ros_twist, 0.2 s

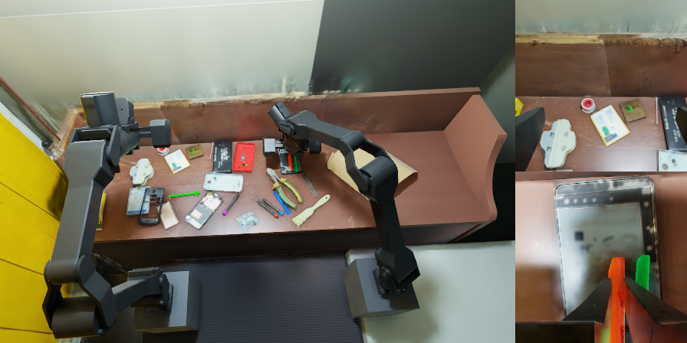R 440 -94 23, 32 -3 -95, -6 -100 1, 6. L 352 314 295, 78 1 -62, 0 -100 -2, 86. Camera -138 41 854, 52 -2 -85, -7 -100 -2

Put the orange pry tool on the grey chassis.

right_twist: {linear: {x: 0.000, y: 0.000, z: 0.000}, angular: {x: -0.01, y: 0.00, z: 0.03}}
right_gripper: {position: 0.019}
left_twist: {linear: {x: 0.000, y: 0.000, z: 0.000}, angular: {x: 0.00, y: 0.00, z: 0.00}}
left_gripper: {position: 0.086}
